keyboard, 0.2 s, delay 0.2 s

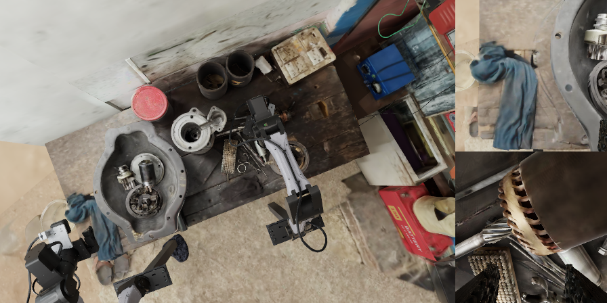R 92 1293 144, -13 99 7, 95 15 -26, 43. L -454 1082 -196, -17 88 45, 94 1 34, 93. Camera 1404, 0 100 5, 100 0 0

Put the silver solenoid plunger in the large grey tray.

R> d4 f1 s7 i1 q7 l4 x1
